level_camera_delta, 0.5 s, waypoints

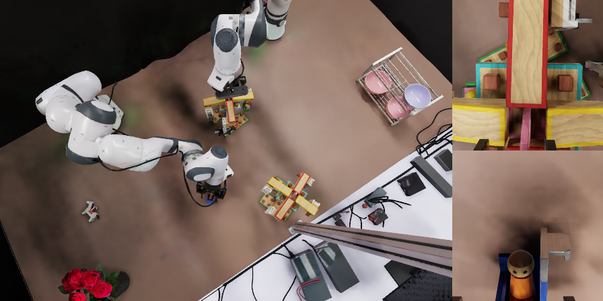R -87 1290 58, -16 87 -48, 97 4 -25, 68. L 9 1023 496, 2 100 0, -99 2 -16, 40. Camera 1329, 0 97 23, 100 0 0

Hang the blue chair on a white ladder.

R501513489497501498501 L497520494500500502499
